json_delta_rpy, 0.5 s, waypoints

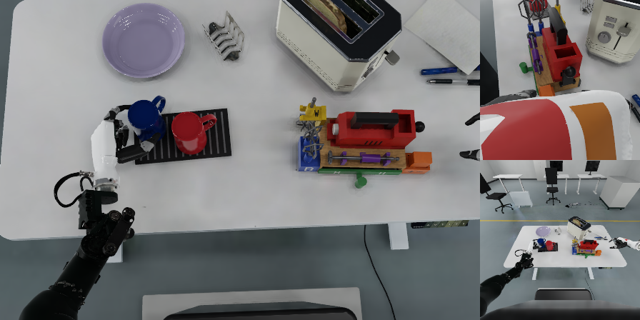R 445 -417 165, 25 76 -59, 95 -31 0, 57, tips -52 96 198, -57 169 213, -55 106 159, -75 108 152, -96 111 146. L 531 235 76, 65 -76 -3, 76 65 -1, 79, tips 32 88 188, 34 196 196, 42 129 142, 58 138 132, 77 146 123. Camera 166 35 1075, 26 -1 -97, -3 -100 0

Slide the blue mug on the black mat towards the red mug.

{"right": {"position": {"x": -0.2, "y": 0.0, "z": 0.0}, "rotation": {"roll": 0.0, "pitch": -0.2, "yaw": 0.6}, "grip": 0.61, "thumb": {"thumb_x": 0.2, "thumb_y": 1.6, "thumb_z": -0.2}, "index": {"index_x": -0.1, "index_y": -1.7, "index_z": 0.2}}, "left": {"position": {"x": 5.0, "y": -3.3, "z": -2.0}, "rotation": {"roll": -0.1, "pitch": 0.2, "yaw": 0.4}, "grip": 0.57, "thumb": {"thumb_x": 0.9, "thumb_y": 5.9, "thumb_z": 0.9}, "index": {"index_x": 1.6, "index_y": -6.0, "index_z": 1.0}, "ring": {"ring_x": -0.1, "ring_y": 0.0, "ring_z": -0.1}}}
